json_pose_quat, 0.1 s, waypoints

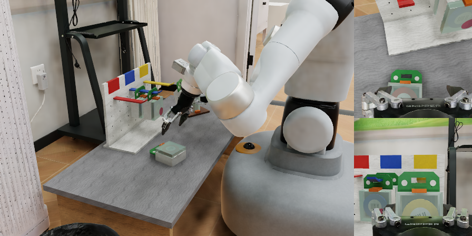R 491 -88 415, 99 12 -3, 12 -99 0, 76. L 441 138 363, 43 -9 -90, -22 -97 -1, 98. Camera -23 1165 877, 36 -85 -38, -92 -39 0
{"right": {"position": [0.491, -0.088, 0.415], "rotation": [0.044, -0.717, -0.044, -0.694], "gripper": 0.076}, "left": {"position": [0.441, 0.138, 0.363], "rotation": [0.020, 0.968, -0.110, 0.226], "gripper": 0.098}}

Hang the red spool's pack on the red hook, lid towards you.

{"right": {"position": [0.511, -0.093, 0.415], "rotation": [0.039, -0.700, -0.041, -0.712], "gripper": 0.062}, "left": {"position": [0.436, 0.163, 0.358], "rotation": [0.012, 0.982, -0.130, 0.136]}}
